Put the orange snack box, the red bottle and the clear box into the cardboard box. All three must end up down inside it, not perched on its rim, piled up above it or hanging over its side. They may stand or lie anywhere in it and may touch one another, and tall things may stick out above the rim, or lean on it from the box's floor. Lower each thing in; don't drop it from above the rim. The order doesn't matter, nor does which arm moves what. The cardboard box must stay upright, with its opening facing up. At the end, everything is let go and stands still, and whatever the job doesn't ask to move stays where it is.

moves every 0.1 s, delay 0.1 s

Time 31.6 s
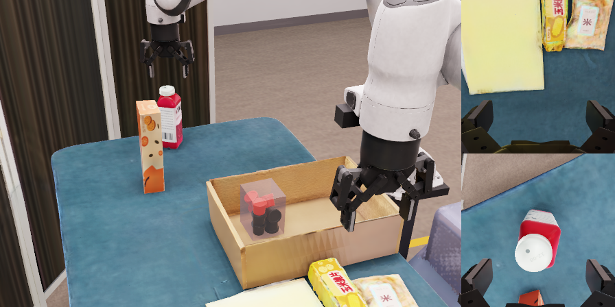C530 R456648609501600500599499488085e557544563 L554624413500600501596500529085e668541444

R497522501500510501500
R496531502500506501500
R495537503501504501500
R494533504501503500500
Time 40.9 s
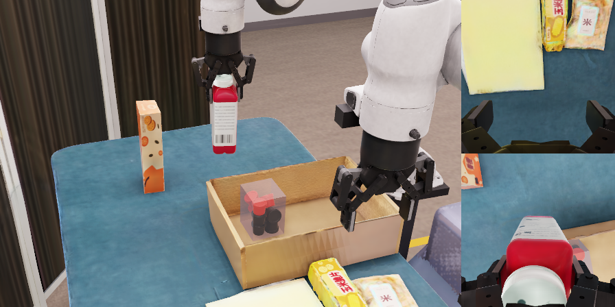C530 R497627527501600504599499514051e608533559 L554624413500600501596500529085e668541444

R523489459496496500490
R526489454495496500490
R522491461495497500490
R523492459495496500490
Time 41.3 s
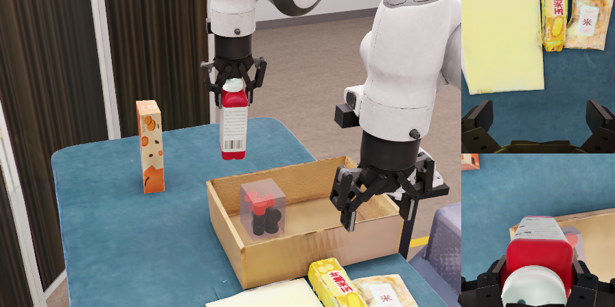C530 R502625517500600504598499519051e610533559 L554624413500600501596500529085e668541444

R525493459495496500490
R527494454495496499490
R523494462496497499490
R524497461496497499490
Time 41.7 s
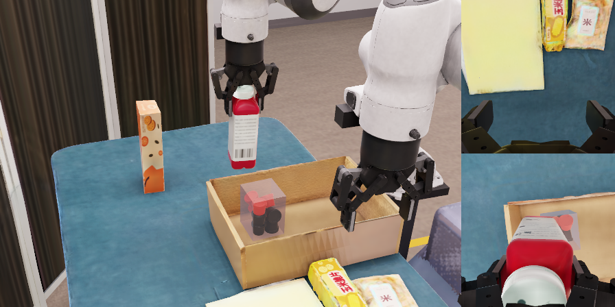C530 R507625508500600504597499522051e611533559 L554624413500600501596500529085e668541444

R524499459496497499490
R526501455495496499490
R521501462495497499490
R520508461495497499490
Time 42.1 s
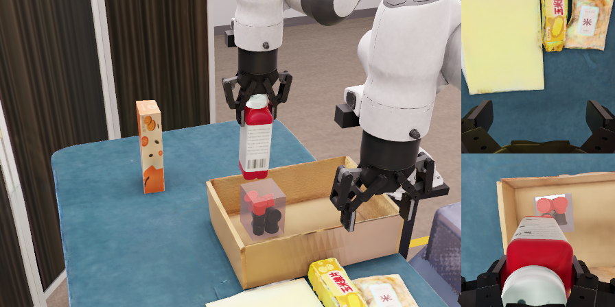C530 R514625496500600505596499527051e611533559 L554624413500600501596500529085e668541444

R518515461495497499490
R517519460495497499490
R515529460495497499490
R513537461495498499490
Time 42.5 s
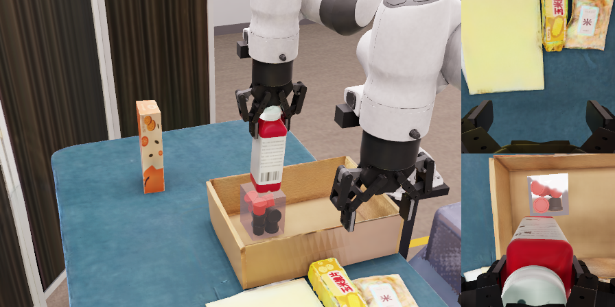C530 R519628490499600504595500530051e611533558 L554624413500600501596500529085e668541444

R508532468495499498490
R504538475495499498490
R501541480495499498490
R500546483495499498490
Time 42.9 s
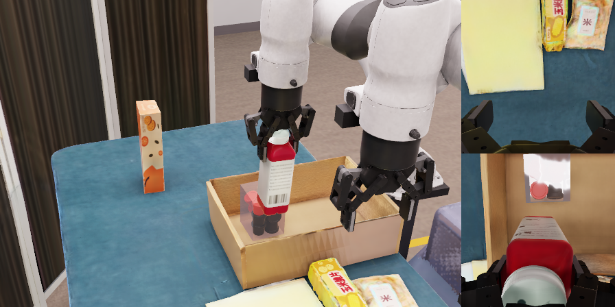C530 R522639484498600504594500533051e607533555 L554624413500600501596500529085e668541444

R501550485496500498490
R501551487496500498490
R500543487496501498490
R498538489496501498490
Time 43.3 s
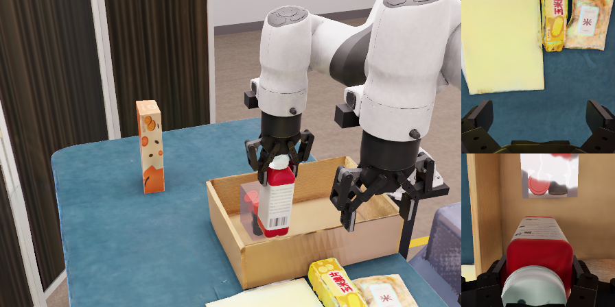C530 R523652483499600503594500534051e602533551 L554624413500600501596500529085e668541444

R497532489497501499490
R497525490497501500490
R497522491497501500490
R496519492
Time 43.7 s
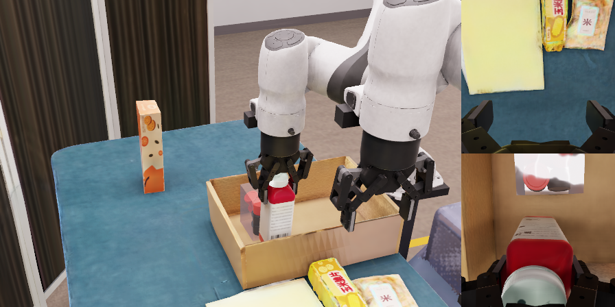C530 R523661482501600502594498533051e596533547 L554624413500600501596500529085e668541444

R496517493
R496512494
R496512494
R495511494
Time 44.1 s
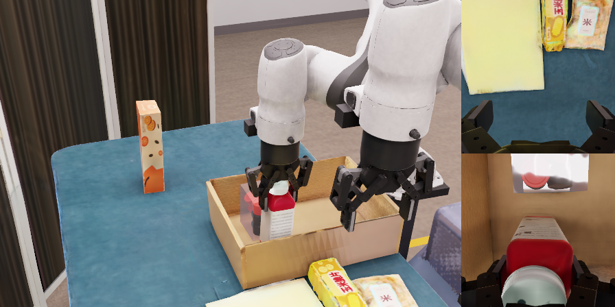C530 R524664482501600502594498533051e593533546 L554624413500600501596500529085e668541444

R495512494
R495513495
R495513495
R495511495
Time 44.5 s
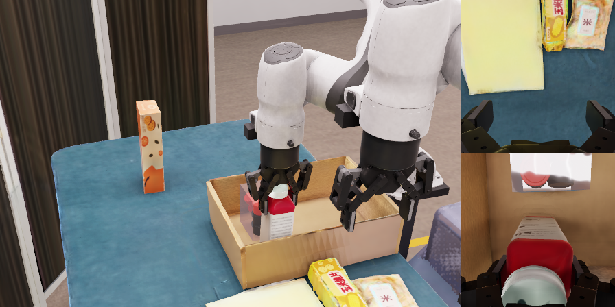C530 R524667481501600502594498533051e591533545 L554624413500600501596500529085e668541444

R495508495
R495506495498500501534
R495506495498500501534
R495506495498500501534
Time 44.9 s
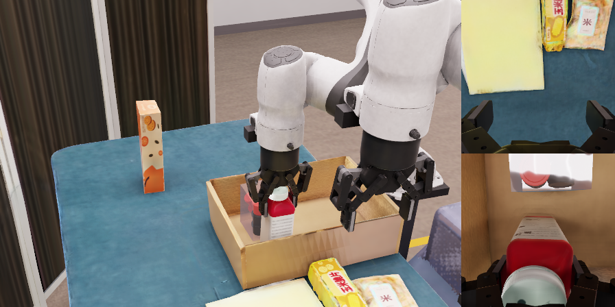C530 R523667481501600501594498533054e591533544 L554624413500600501596500529085e668541444

R496506497499500501527
R499507499500500499515
R500507501
R500505501
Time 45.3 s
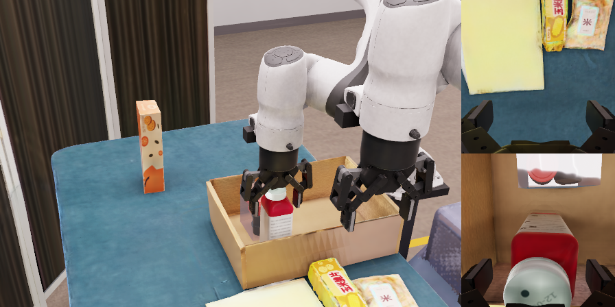C530 R522668480500600500594500533085e590534544 L554624413500600501596500529085e668541444

R500503500
hold
R499498499
R499497499
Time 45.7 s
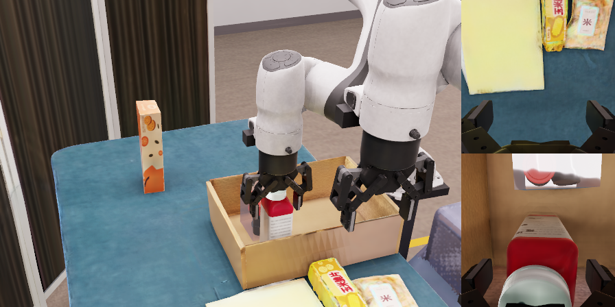C530 R523670480501600500594499533085e589534543 L554624413500600501596500529085e668541444

R499498499
hold
hold
hold
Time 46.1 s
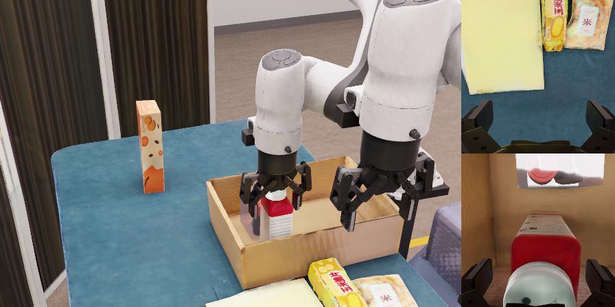C530 R522669480501600500594499533085e589534543 L554624413500600501596500529085e668541444

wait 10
R500489500
R500478500
R500461500
R501446501
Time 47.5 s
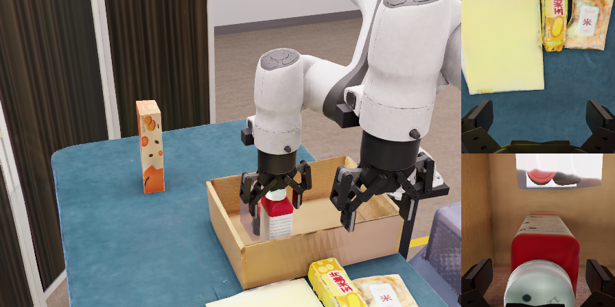C530 R522667480502600501594498534085e591534544 L554624413500600501596500529085e668541444

R500436503
R501432506498502502500
R495436513497502501500
R490442520497502501500
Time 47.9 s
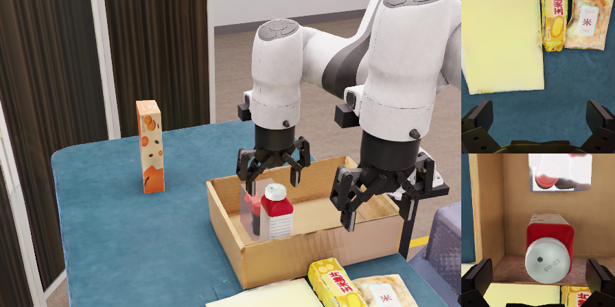C530 R520652480501600503594498534085e597533548 L554624413500600501596500529085e668541444

R483454526496502500500
R478463530496503499500
R476470531497503499500
R484479523497502499500
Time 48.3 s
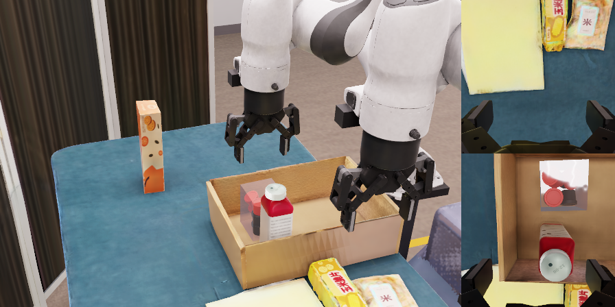C530 R513638489500600502594499533085e603533553 L554624413500600501596500529085e668541444

R483482523497501499500
R481483525
R476482529498501500500
R481485524
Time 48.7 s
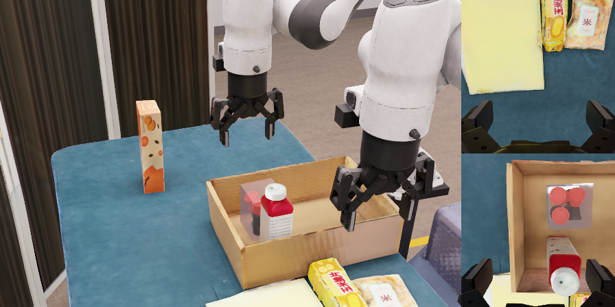C530 R507634495501600501595499532085e603532554 L554624413500600501596500529085e668541444

R478487526
R476489528500501501500
R471490532
R476492526
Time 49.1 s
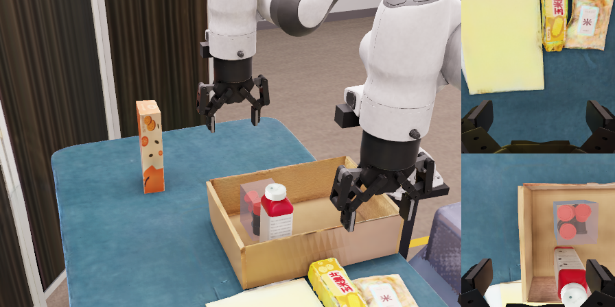C530 R500631503500600500595500531085e602532554 L554624413500600501596500529085e668541444

R473495526500501500500
R470497527
R466498530
R472499525501501499500
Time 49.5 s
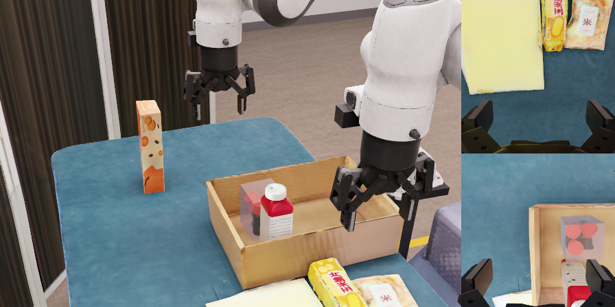C530 R491628513499600499595501530085e599532555 L554624413500600501596500529085e668541444

R470499526
R469499527
R465499530
R472499524
